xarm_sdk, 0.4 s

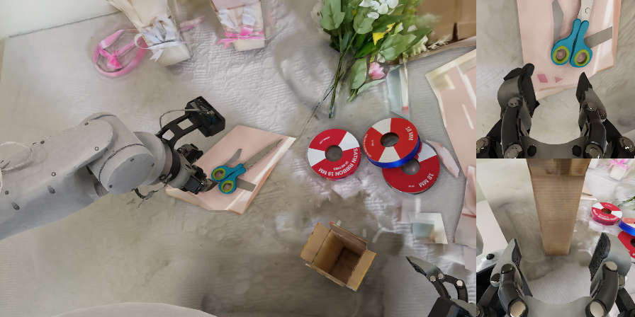R 147 -210 127, 58 80 -18, 81 -59 0, 91. L 371 93 54, 11 -15 -98, -76 -65 1, 49. Camera 122 -218 855, 31 27 -91, -5 -95 -30
right.set_servo_cartesian([147.2, -210.1, 127.0, -178.4, -79.7, 52.3])
right.set_gripper_position(643)
left.set_servo_cartesian([370.5, 93.4, 54.1, 179.5, -10.6, -49.4])
left.set_gripper_position(347)

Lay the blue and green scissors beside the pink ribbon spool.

right.set_servo_cartesian([147.1, -210.1, 127.1, -178.5, -79.7, 52.4])
right.set_gripper_position(647)
left.set_servo_cartesian([367.3, 78.2, 56.2, 179.6, -14.7, -56.5])
left.set_gripper_position(424)
